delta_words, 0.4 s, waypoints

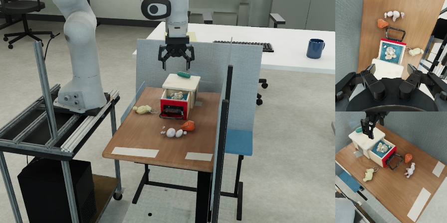R 36 536 1334, 0 100 1, -100 0 -2, 85. Camera 738, 0 48 87, 100 0 0

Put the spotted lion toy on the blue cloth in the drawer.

R right 2 down 1 near 4 ccw 1 open 1
